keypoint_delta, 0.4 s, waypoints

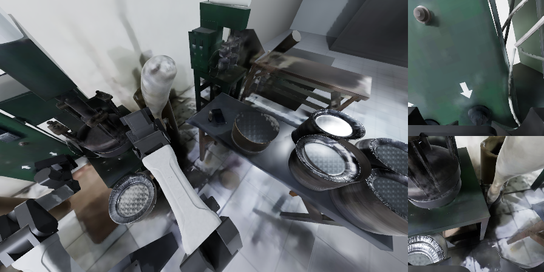R -223 440 266, -46 65 61, 80 1 60, 74. L -823 632 255, -69 0 72, 68 34 65, 51. Camera 674, 0 82 57, 100 0 0

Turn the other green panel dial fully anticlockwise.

R500500500500501500500501500 L495514507500502498504506506
